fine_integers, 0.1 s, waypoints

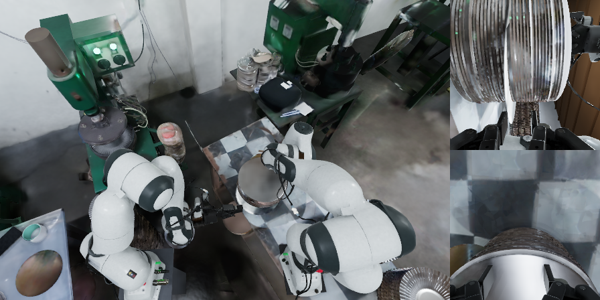R 371 -293 150, 0 7 -100, -90 -43 -3, 65. L 212 -96 97, 14 -99 -1, 1 -1 100, 33. Camera -123 -8 1211, 51 -3 -86, -6 -100 0
37063,-29286,14951,-26082,16479,603,6517,21230,-9585,9658,15766,1248,1029,3305

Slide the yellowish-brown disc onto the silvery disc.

35516,-29257,12913,-26294,16312,1097,6466,22749,-11808,8423,15689,1252,1198,3368
